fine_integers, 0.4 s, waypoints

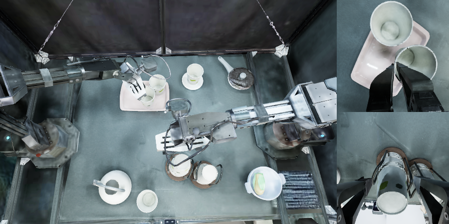R -71 -41 191, -2 -1 -100, 8 -100 0, 61. L 197 97 95, 13 -32 -94, -88 -47 4, 1. Camera -175 9 838, 34 -2 -94, -4 -100 1
-7096,-4125,19137,31344,1185,-261,6071,19687,9701,9539,24868,-14869,4102,89

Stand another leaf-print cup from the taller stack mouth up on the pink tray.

-7075,-4042,19234,31381,1163,-253,6100,19641,9606,8646,24886,-14884,4062,0
